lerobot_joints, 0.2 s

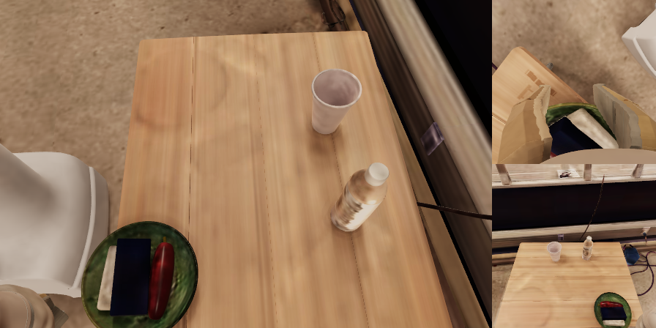R joints -60 36 64 113 -40 50 -21, 263 -320 78, 0 0 -100, -67 74 0, 76. Camera 540 -360 680, 3 46 -89, 100 -8 -1
{"j1.pos": -60.1, "j2.pos": 35.9, "j3.pos": 64.3, "j4.pos": 113.0, "j5.pos": -40.4, "j6.pos": 50.2, "j7.pos": -20.7, "grip.pos": 36}

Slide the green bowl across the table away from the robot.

{"j1.pos": -60.1, "j2.pos": 36.1, "j3.pos": 64.3, "j4.pos": 113.0, "j5.pos": -40.5, "j6.pos": 50.1, "j7.pos": -20.6, "grip.pos": 37}
